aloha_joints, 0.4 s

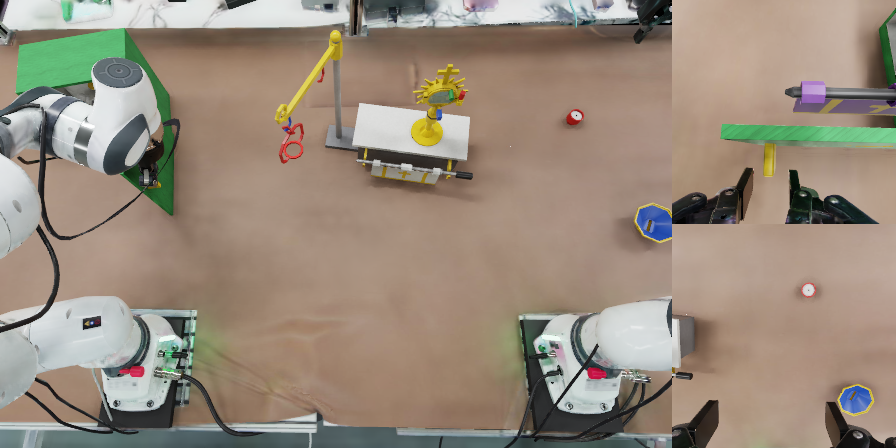R joints 1 1 -8 -94 1 90 -3, 537 -582 416, -10 5 -99, -6 -100 -4, 85. L joints 12 -22 -28 -151 5 126 -115, 373 474 209, -3 30 -95, 99 13 1, 31. Camera -38 26 1051, 32 2 -95, 0 -100 -2
[0.213, -0.388, -0.493, -2.639, 0.080, 2.202, -2.012, 0.36, 0.024, 0.014, -0.145, -1.644, 0.024, 1.571, -0.052, 1.00]

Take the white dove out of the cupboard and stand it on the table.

[0.201, -0.421, -0.486, -2.639, 0.069, 2.168, -1.987, 0.36, 0.024, 0.014, -0.145, -1.644, 0.024, 1.571, -0.052, 1.00]
